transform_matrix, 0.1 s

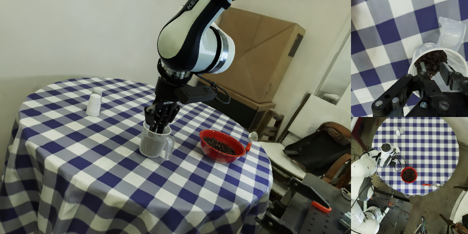R 564 8 64, -1 0 -100, 0 100 0, 25. Camera 201 504 375, 50 -78 -37, -74 -61 29
matrix: -1.000 0.004 -0.006 0.564 0.004 1.000 -0.002 0.008 0.006 -0.002 -1.000 0.064; gripper: 0.025

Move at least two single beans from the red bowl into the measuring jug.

matrix: -1.000 0.003 -0.006 0.563 0.003 1.000 -0.001 0.009 0.006 -0.001 -1.000 0.067; gripper: 0.026
